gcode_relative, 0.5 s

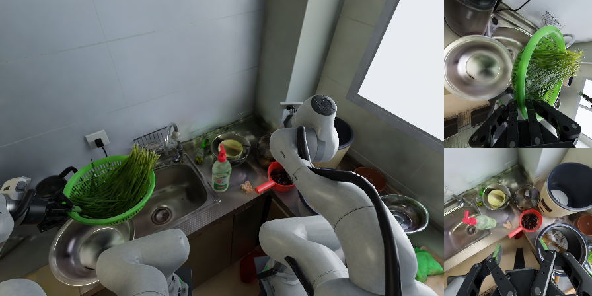R 346 -281 392, 46 1 -89, 2 -100 0, 87. L 178 476 345, 39 -45 -80, 51 -61 60, 17. Camera -316 56 1079, 70 -10 -71, -14 -99 0

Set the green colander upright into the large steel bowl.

T2 G91 G1 X-65.9 Y94.3 Z-60.3 A-0.3 B-0.2 C2.2 S0.0
